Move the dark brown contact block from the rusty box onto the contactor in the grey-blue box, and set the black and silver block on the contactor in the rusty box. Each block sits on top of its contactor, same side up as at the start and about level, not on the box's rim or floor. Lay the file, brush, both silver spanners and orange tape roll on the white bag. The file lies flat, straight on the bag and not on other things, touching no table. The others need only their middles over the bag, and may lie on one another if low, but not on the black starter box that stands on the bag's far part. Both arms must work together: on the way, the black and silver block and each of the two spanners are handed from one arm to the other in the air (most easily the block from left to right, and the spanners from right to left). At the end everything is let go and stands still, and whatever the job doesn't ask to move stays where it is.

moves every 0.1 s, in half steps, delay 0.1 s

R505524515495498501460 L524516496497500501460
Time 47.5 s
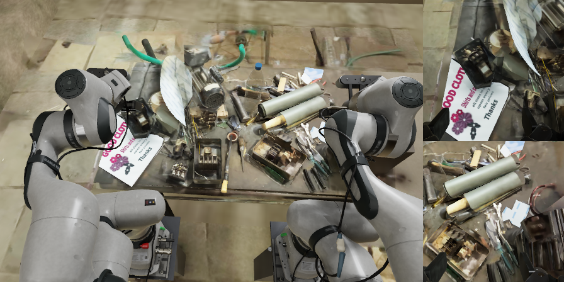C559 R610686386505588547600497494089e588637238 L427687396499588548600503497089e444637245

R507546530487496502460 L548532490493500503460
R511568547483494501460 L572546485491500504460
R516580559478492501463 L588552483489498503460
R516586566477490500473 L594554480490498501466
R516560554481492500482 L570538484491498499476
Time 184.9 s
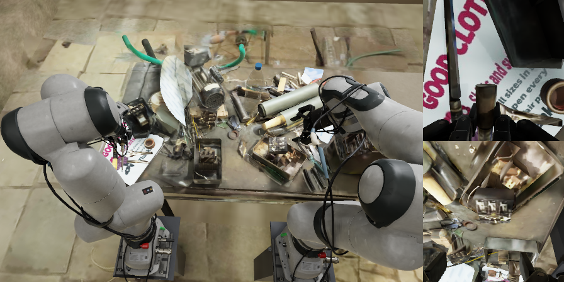C559 R583726397444582512494510401089e596609289 L400767405500600500599500515023e427614332

L484534507
L485530505
L486528503
L487526502
L489520503
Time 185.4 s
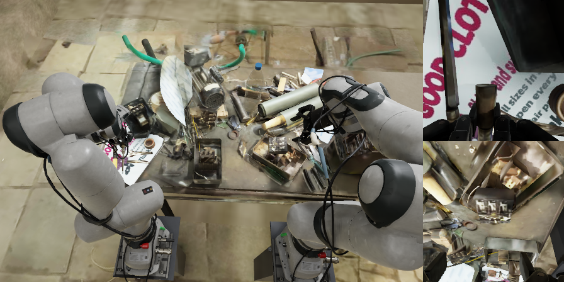C559 R583726397444582512494510401089e596609289 L399772406500600500599500514023e424616337

L489520503
L489520503
L489518503
L491516504
L491510504
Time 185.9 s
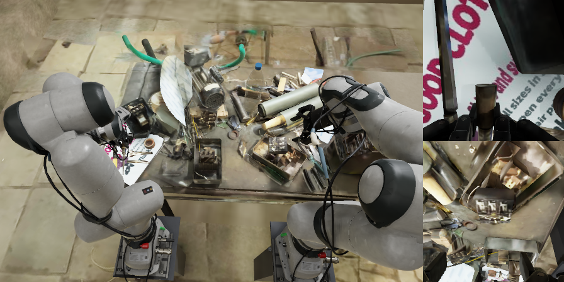C559 R583726397444582512494510401089e596609289 L399775406500600500599500514023e422617340

L491506504
L492504502
L492504502
L492506502
L492506502
L492506502
L492504502
L492504502
L493504500
L493504500
L493504500
L493504500
L493504500
L494504499
L496504500
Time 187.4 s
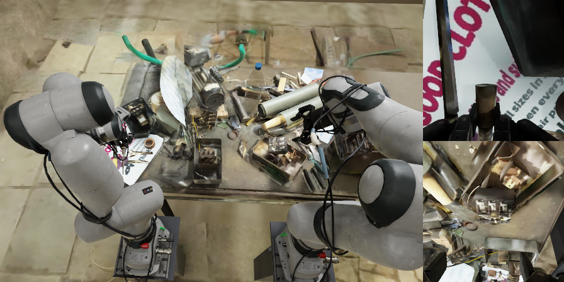C559 R583726397444582512494510401089e596609289 L398776406500600501599500514023e422618340

L498504499
hold
hold
hold
L501502498500502500514
L501502498500502500513
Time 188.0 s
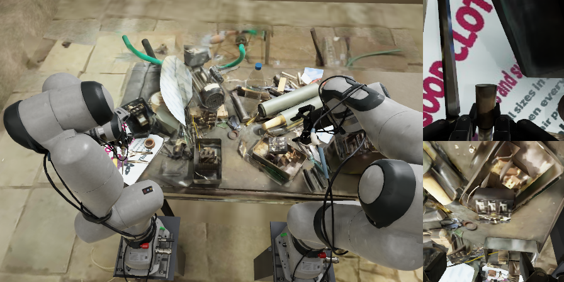C559 R583726397444582512494510401089e596609288 L398776406500600501599500514023e421618341

L501500498500500500513
L501500498500500500505
hold
L501496498
L501496498
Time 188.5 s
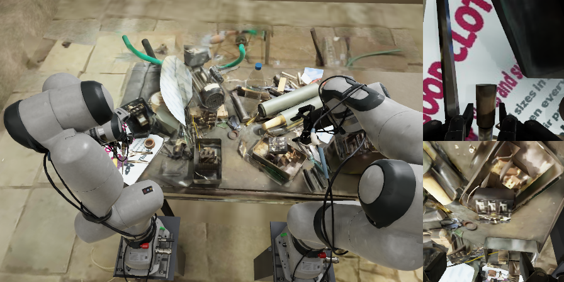C559 R583726397444582512494510401089e596609288 L398777407500600502599500514036e422618340

L501496498
L501496498
L502496497
L502496497
L502472497
L502448497
L501406494
L506370487
L512344477498506499500
L519332465498510499500
L526346457499512497500
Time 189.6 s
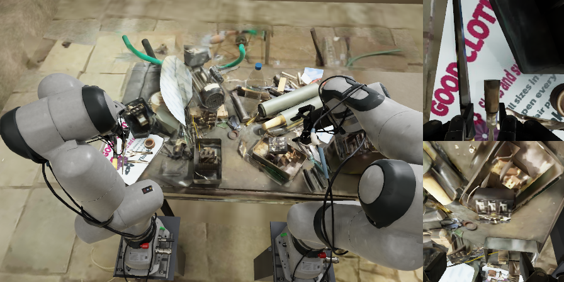C559 R583726397444582512494510401089e596609288 L396763407499600502599501511036e427614331

L530366450499510497500
L533398450500508496500
L533424454499506495500
L532448463499504495500
L530462469499502495500
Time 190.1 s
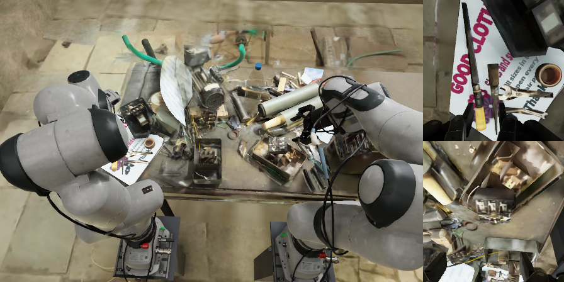C559 R583726397444582512494510401089e596609288 L396743403497600502600503505036e437609313

L529476475499500495500
L529484480500500493500
L528490482500500493500
L528492482500500493500
L527492483499500495500
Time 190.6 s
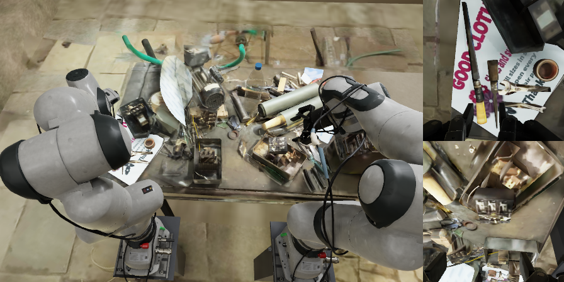C559 R583726397444582512494510401089e596609288 L397740402497600501600503504036e439609310

L527490483499498495500
L525490485500498493500
L525490485500498493500
L525490485499498495500
L525490485499498495500
L525490485499498495500
L525490485499498495500
L525490485499498495500
L523490488
L520490491
L510494495
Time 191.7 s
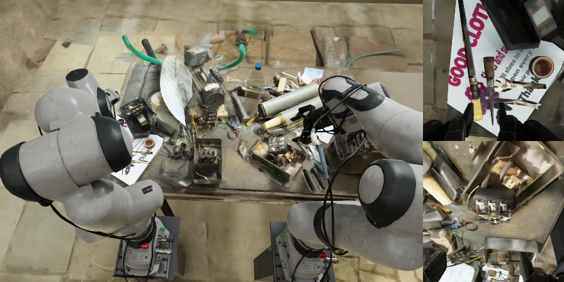C559 R583726397444582512494510401089e596609288 L399739400499600500600501505036e440609308

L505498496
hold
hold
hold
hold
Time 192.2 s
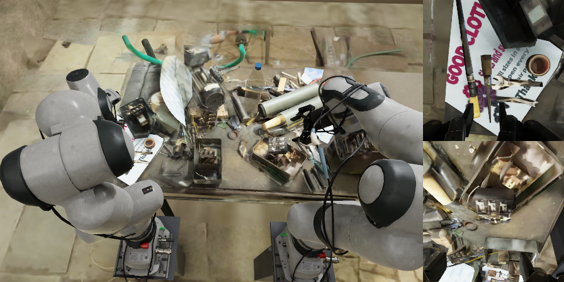C559 R583726397444582512494510401089e596609288 L400738399499600501600501505036e441609306

hold
hold
hold
hold
hold
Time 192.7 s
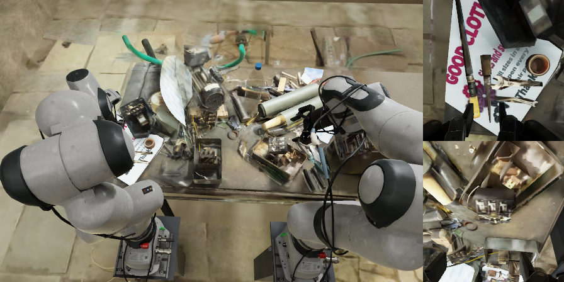C559 R583726397444582512494510401089e596609288 L400738399500600501600500505036e441609306

L498502503
hold
hold
hold
L498502503
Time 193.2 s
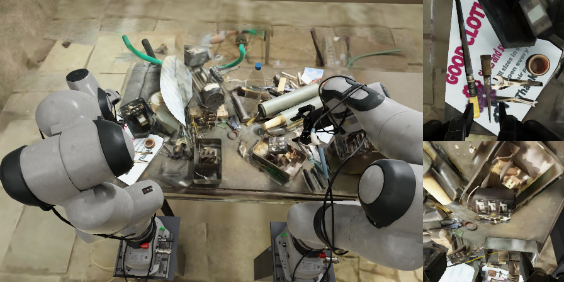C559 R583726397444582512494510401089e596609288 L400738399500600501600500504036e441609306

done
